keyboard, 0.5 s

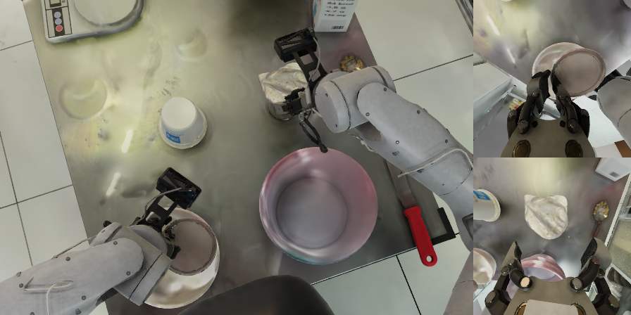R 131 1014 391, -19 91 37, 92 3 40, 121. L -132 1028 134, 7 95 30, 82 12 -55, 3. Camera 1159, 0 97 26, 100 0 0

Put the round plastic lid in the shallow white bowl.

R> a25 f7 w9 k4 e2 l3 L> a28 f54 s8 e1 x3
